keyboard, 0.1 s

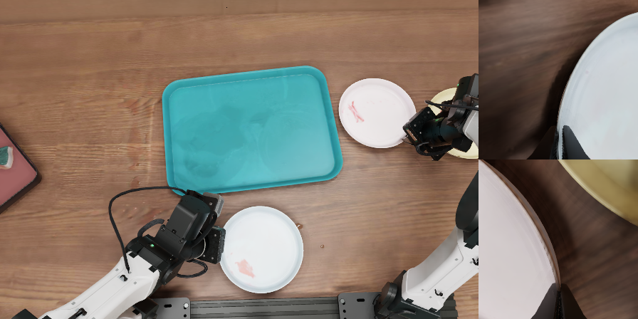R 374 891 358, -26 93 25, 63 35 -70, 2. L -57 893 133, 46 85 26, 88 -39 -28, 5. Camera 923, -2 94 33, 100 2 0

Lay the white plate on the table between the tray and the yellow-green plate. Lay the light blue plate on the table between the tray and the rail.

R> x2 L> w1 x5
